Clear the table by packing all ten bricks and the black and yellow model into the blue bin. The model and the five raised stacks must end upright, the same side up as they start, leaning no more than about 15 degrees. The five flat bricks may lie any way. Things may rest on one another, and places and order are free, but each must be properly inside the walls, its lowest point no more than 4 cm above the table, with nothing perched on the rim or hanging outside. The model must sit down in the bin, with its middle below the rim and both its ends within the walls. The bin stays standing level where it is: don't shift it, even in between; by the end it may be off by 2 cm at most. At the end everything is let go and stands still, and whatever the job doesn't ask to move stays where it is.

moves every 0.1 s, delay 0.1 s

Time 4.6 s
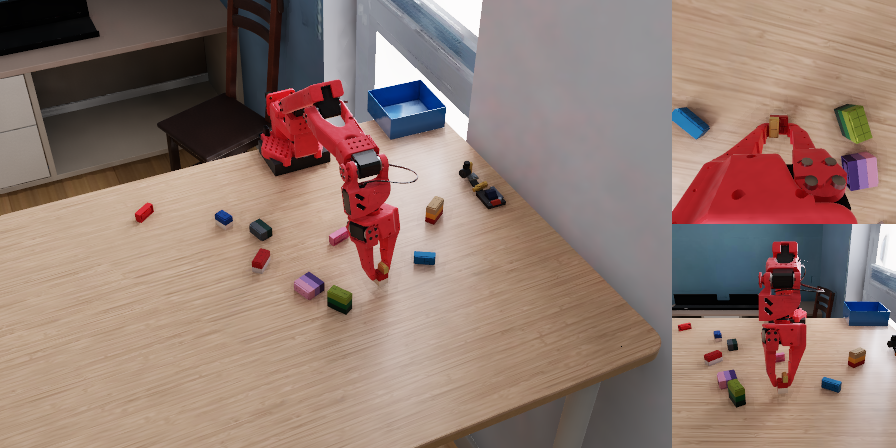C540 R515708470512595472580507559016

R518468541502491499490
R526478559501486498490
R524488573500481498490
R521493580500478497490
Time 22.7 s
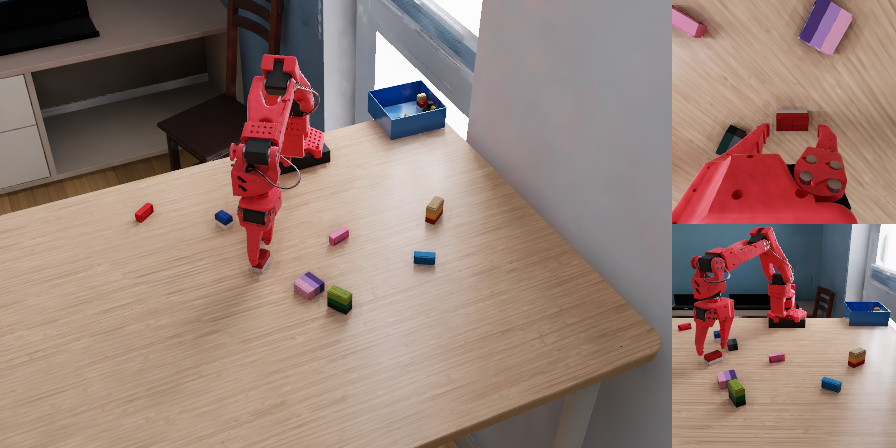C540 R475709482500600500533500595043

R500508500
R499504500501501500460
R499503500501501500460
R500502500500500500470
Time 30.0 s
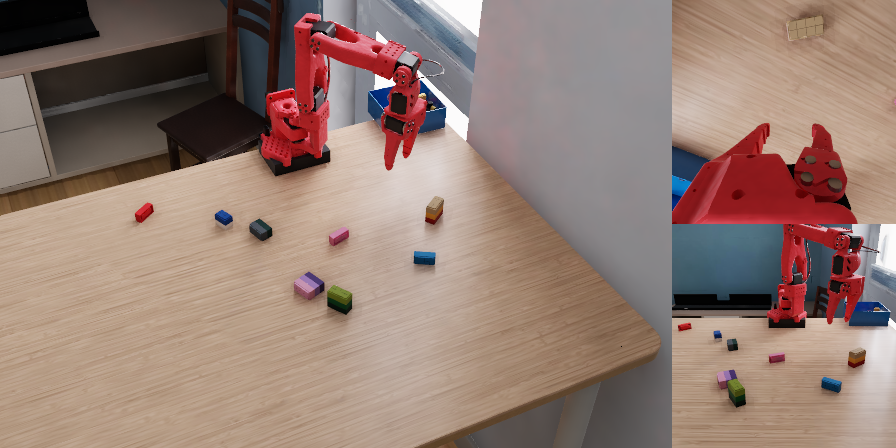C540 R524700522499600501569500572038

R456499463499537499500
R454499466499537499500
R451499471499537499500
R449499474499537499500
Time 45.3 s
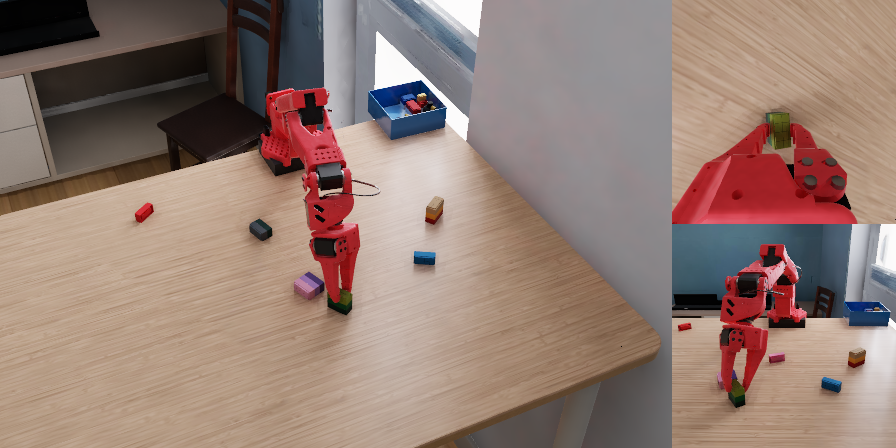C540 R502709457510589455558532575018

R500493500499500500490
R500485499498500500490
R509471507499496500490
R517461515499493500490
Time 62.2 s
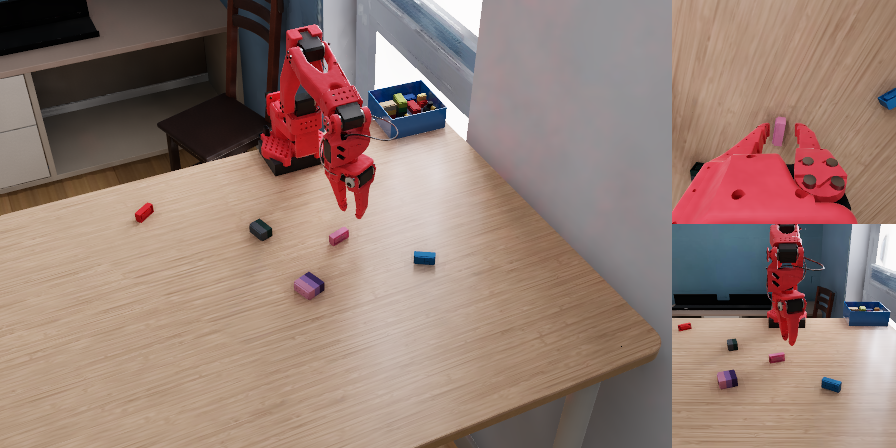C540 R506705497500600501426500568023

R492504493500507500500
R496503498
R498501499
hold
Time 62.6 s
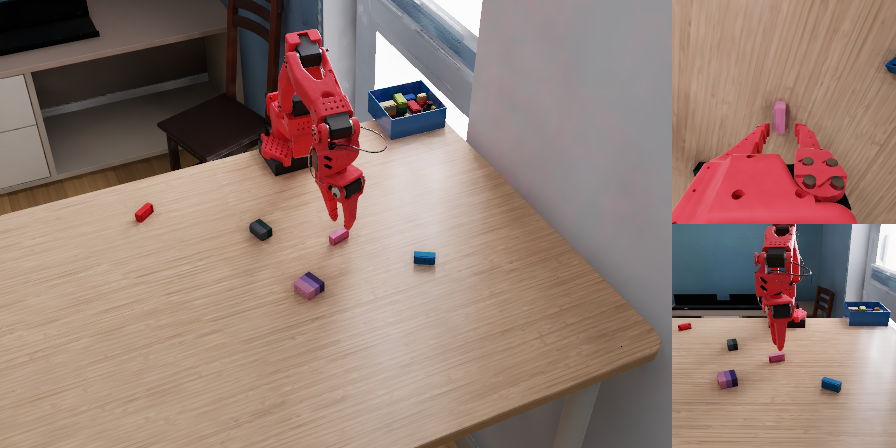C540 R503706494501600500433501574023

hold
hold
R498505500501500500500
R497510501
R498513502
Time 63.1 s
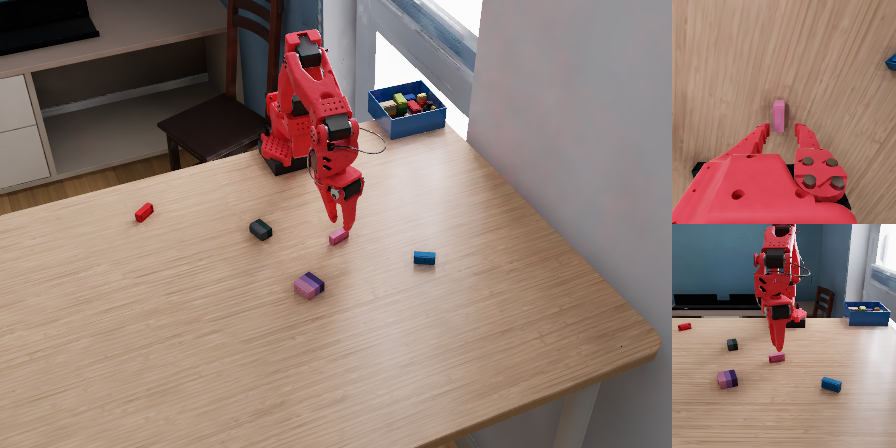C540 R503707494501600499434501575023

R499514501
R500511501502499500500
R499507502
R499503500501499500478
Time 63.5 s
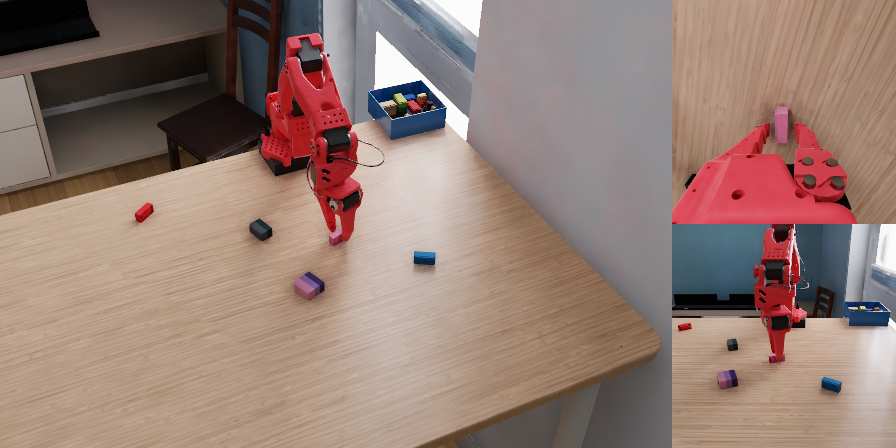C540 R502712494500600501434500575023

R500502500500499500478
R500501500500499500488
R500501500500500500491
R500501500500500500491
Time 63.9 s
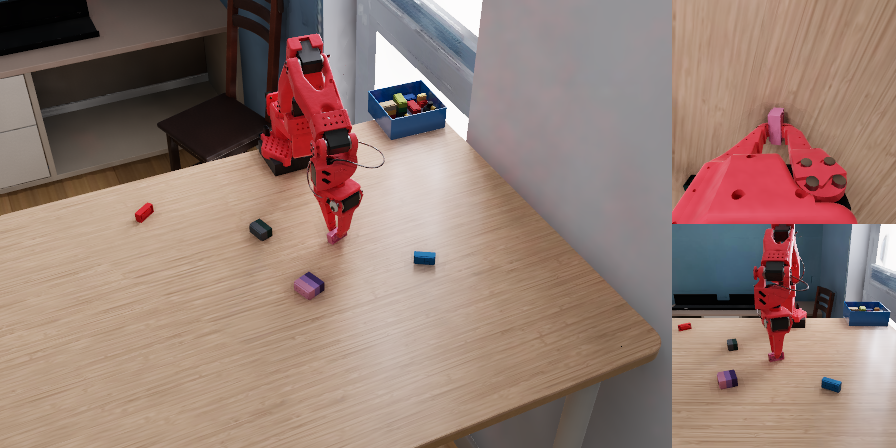C540 R502712494500600501434500575011

R500501500500499500491
R500493499
R502484498498500500491
R508470503499498500491
R513458508499496500491
R525466522499489500491
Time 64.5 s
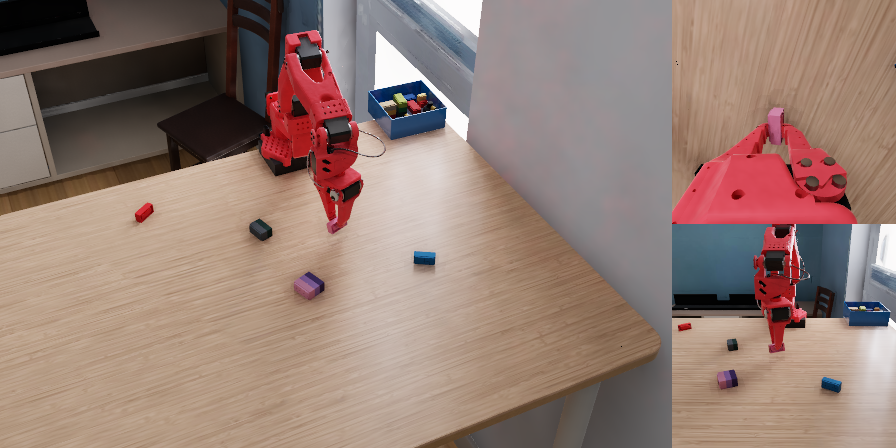C540 R503705495500600502433499574011

R534479535500484500491
R539490546500479500491
R539496551499477499491
R534498554499475499491
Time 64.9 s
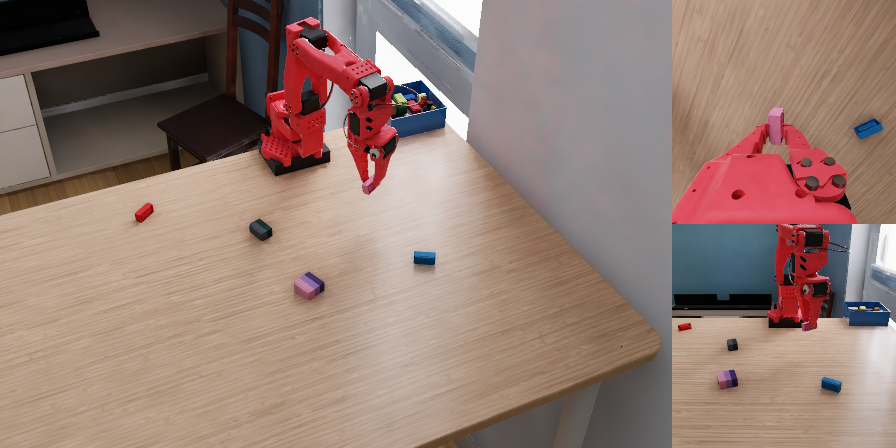C540 R518698509500600501417500556011

R528498555499475499491
R524498556499476499491
R521498557500476499491
R515499560500475499491
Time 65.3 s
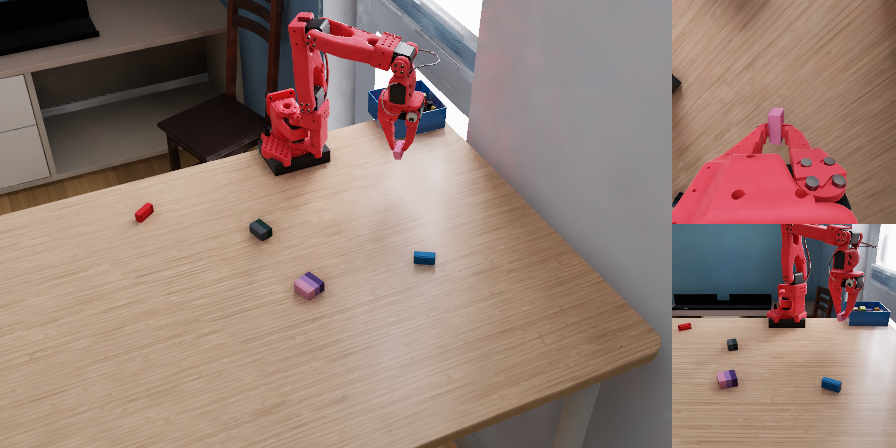C540 R529698532500600501403500525011

R510500562500475500491
R503501564500475500491
R497501565500476500491
R492502560499479501491
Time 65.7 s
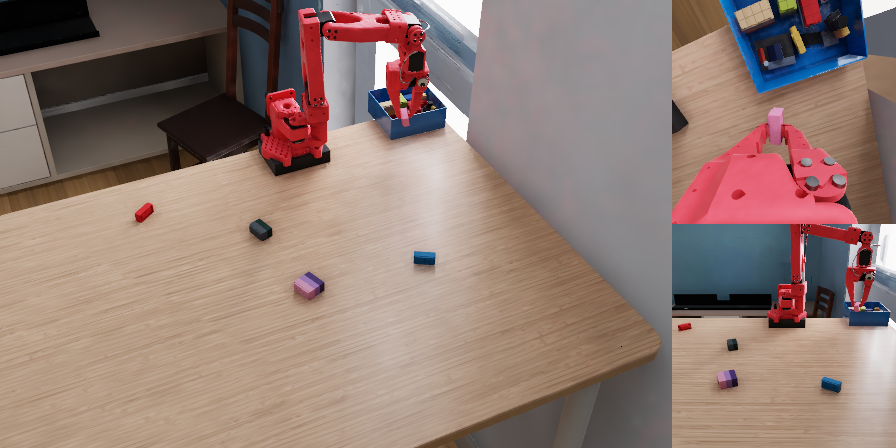C540 R532698558499600500400499491011

R488502553499481501491
R489502537500487500491
R491501524499492501491
R496500512500496500491
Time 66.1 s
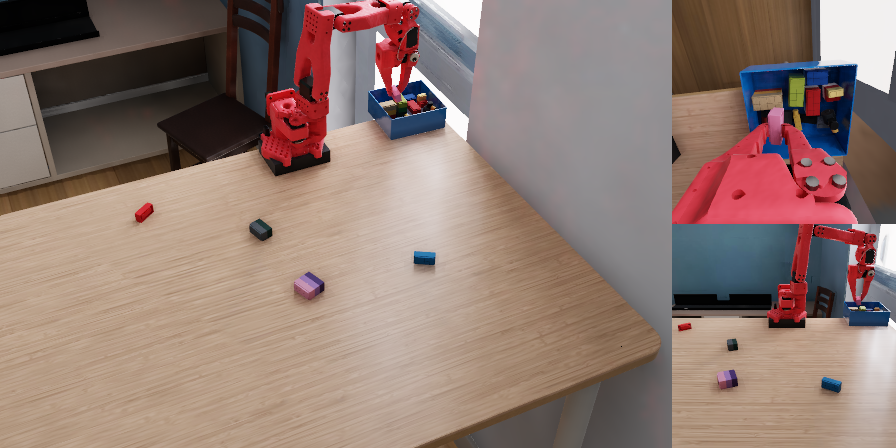C540 R529699576501600500405501468011

R498499505
R499499502
R499499501
R498499501
R498499501
R499498501
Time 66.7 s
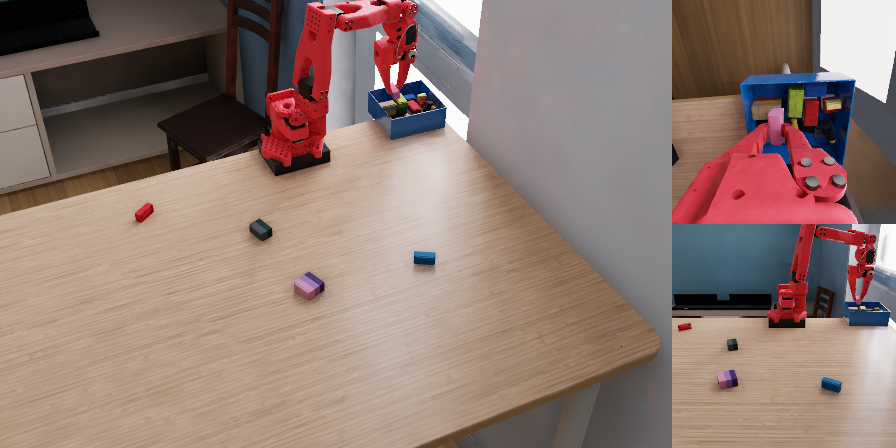C540 R528700578501600500406501466011

hold
hold
hold
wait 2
R499504500
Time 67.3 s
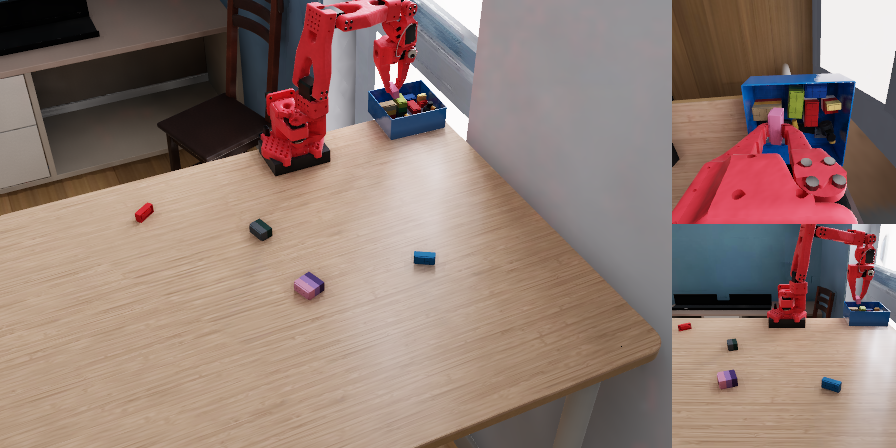C540 R528700579501600500406501466011

R497509500499500501491
R497512500499500501506
R500512500
R500509500500500500508
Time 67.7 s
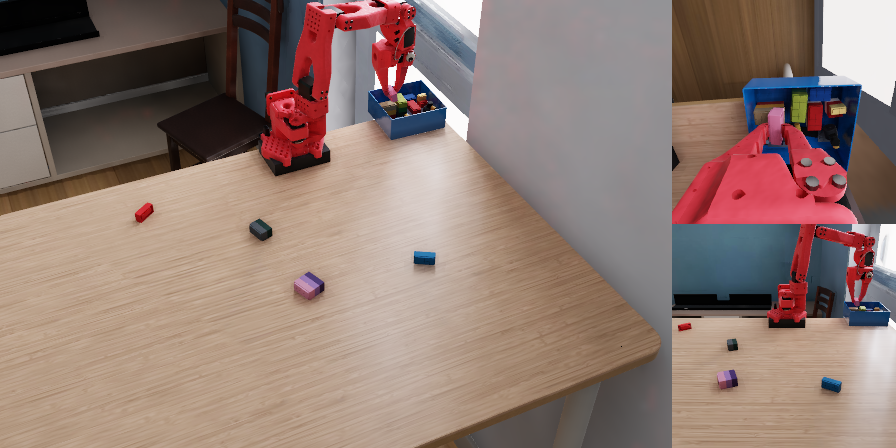C540 R527702579500600500406500466011

R500504500
R500503500501500499514
R501502500501500499506
hold
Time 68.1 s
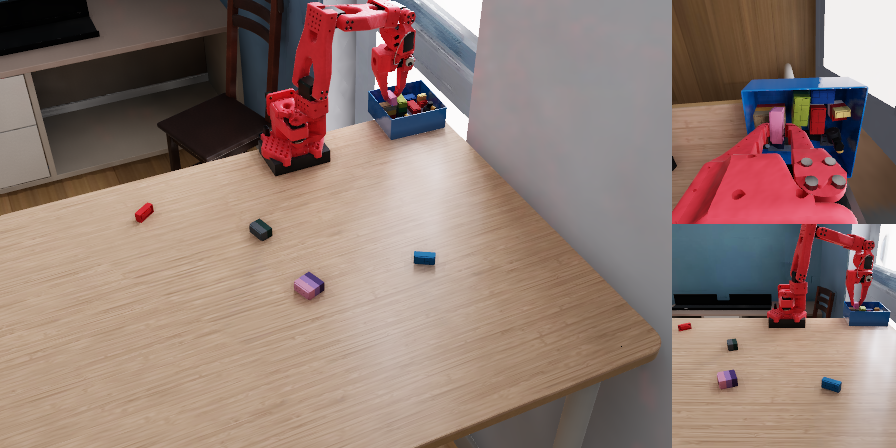C540 R527704579500600499406499466017

hold
hold
hold
hold
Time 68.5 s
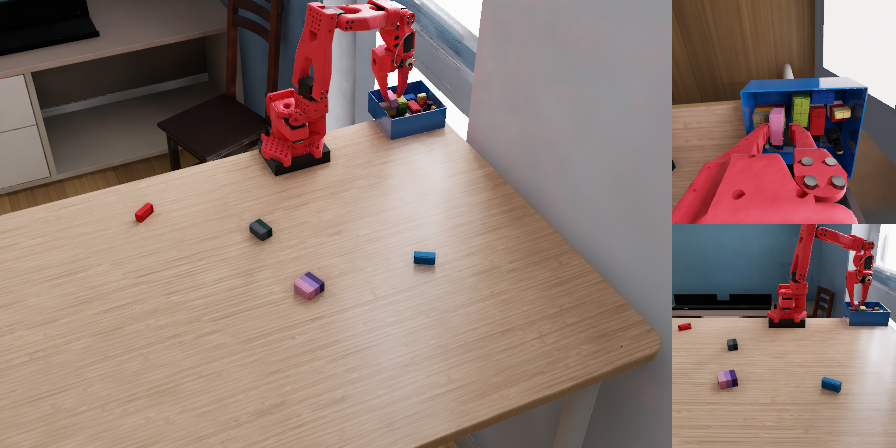C540 R527704579500600500406500466018

hold
R499493499
R499486500
R499484491500501500500
R500484482500502501500
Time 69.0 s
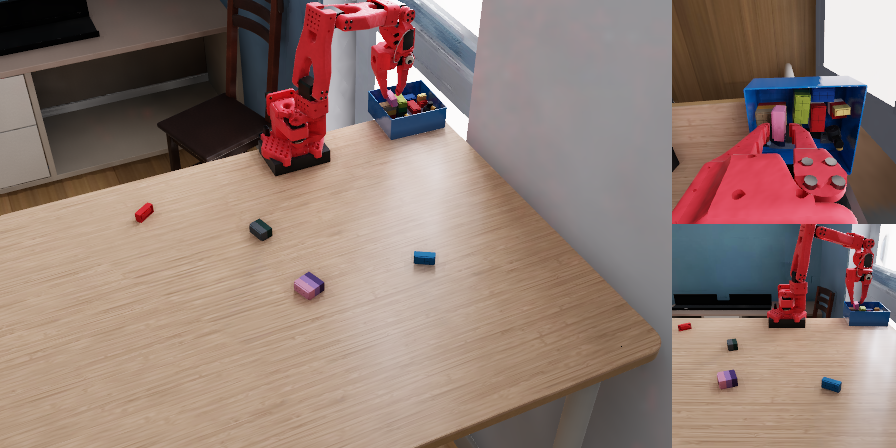C540 R527701578500600500406500466018

R501490467501504499525
R502497454502506497525
R501499449502509496518
R500499449501510495505
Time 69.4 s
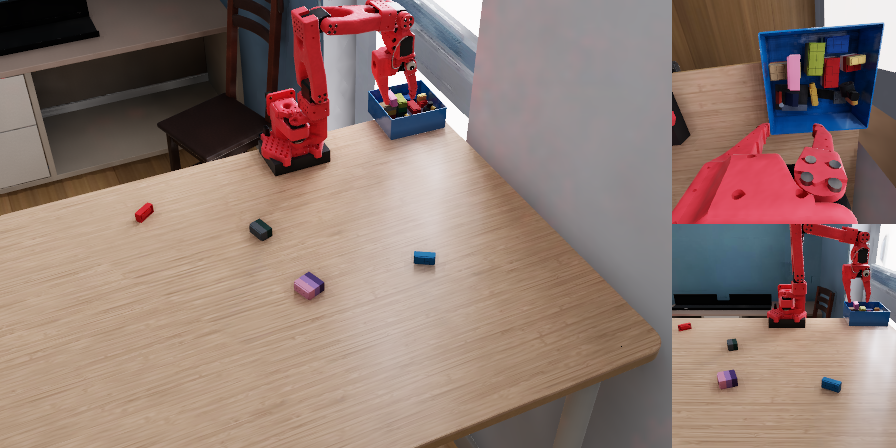C540 R527698564501600501404502472040

R502499450500510495500
R504499452499510495500
R508500451498510495500
R511499449497510495500
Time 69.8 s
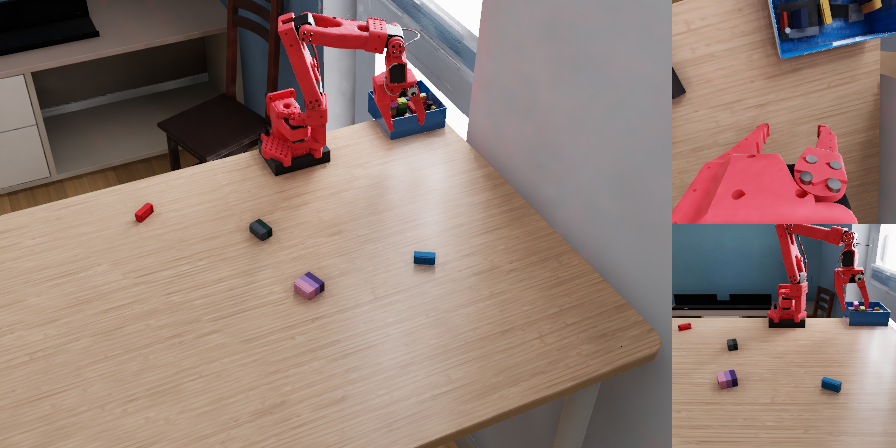C540 R528698543508600500402508484042

R511501443497510496500
R512502438496510496500
R508506430495511498500
R506510423495511498500
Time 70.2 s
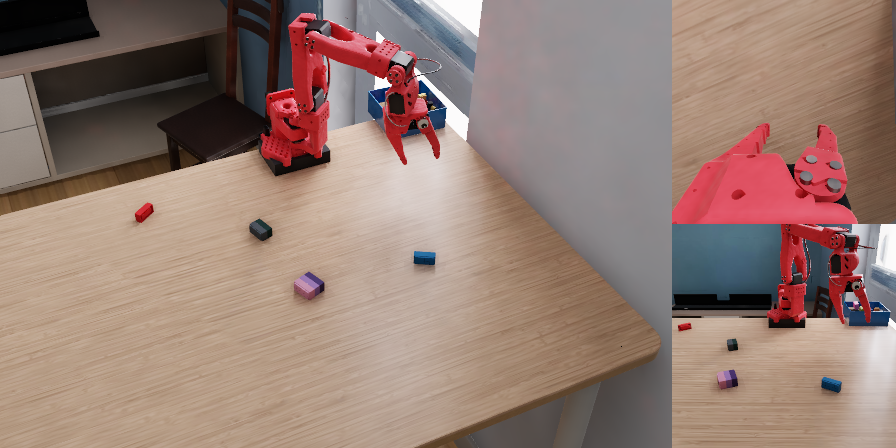C540 R533699519513599493401513496042

R499513423496510500500
R494514427497508501500
R491513446498506501500
R492512463498504500500
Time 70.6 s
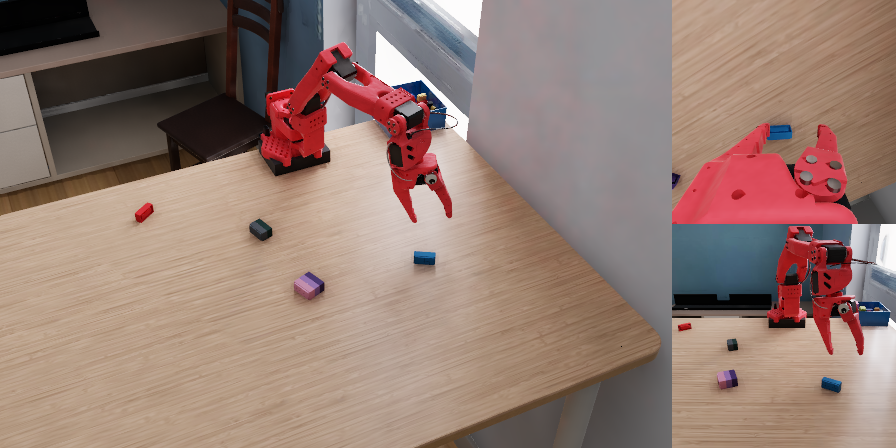C540 R534703489515598484402516507042

R494508482
R497504495
R498500499
R498500500
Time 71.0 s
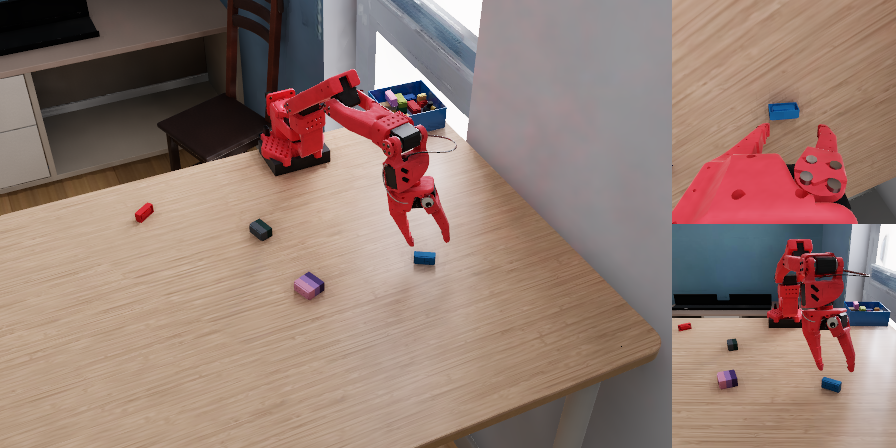C540 R532706482515597481402517509042

R498500500
R498501501
R497501501
hold
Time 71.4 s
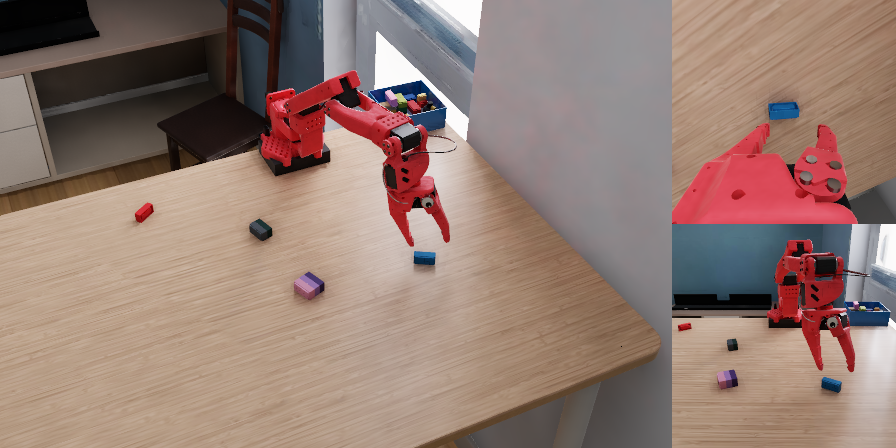C540 R532706482514597482402516509042

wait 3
R499506500501500501500
R499513500
R500515499501500501500
R500516499
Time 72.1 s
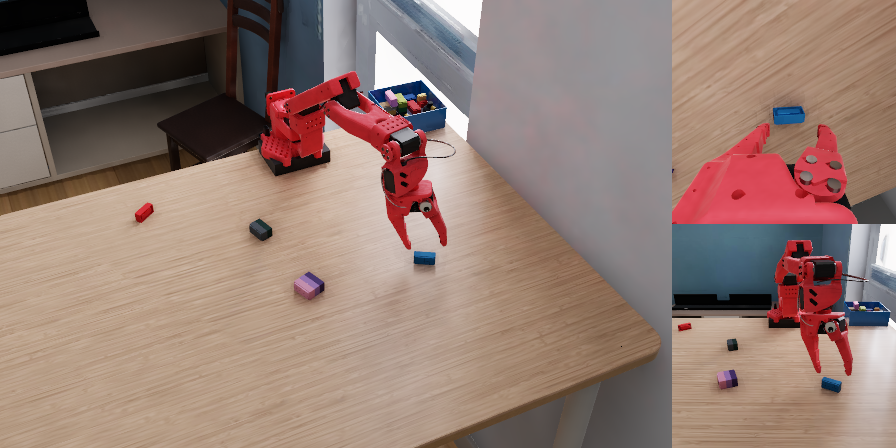C540 R531709483512598484401514510042

R500512499
R501507499
R501504499500500500460
R501502500500500500460
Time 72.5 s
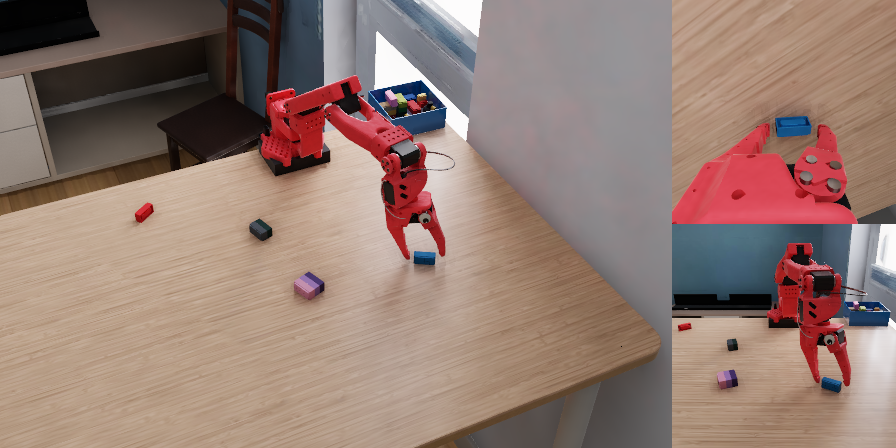C540 R531713482512598485401513510037

R500501500500500500470
R501500500500500500470
R501500500500500500470
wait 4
R501491499499500499490
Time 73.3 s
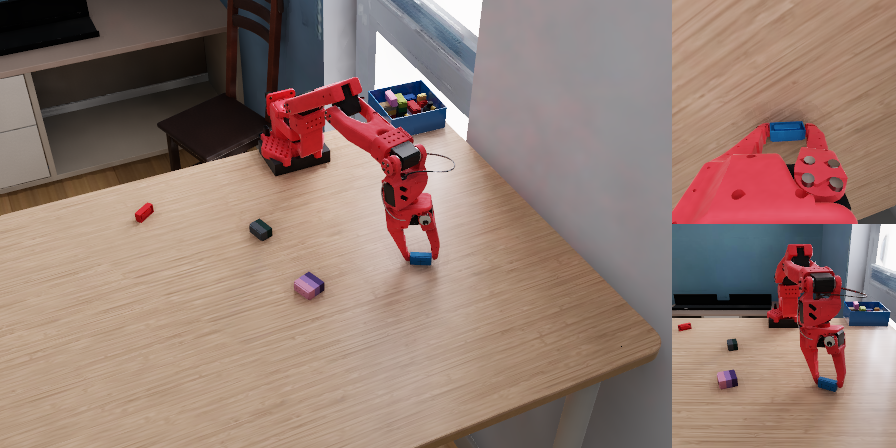C540 R531713482512598484401514510032

R502483499498500499490
R504470512500495500490
R507459525500491501490
R509464546499481500490
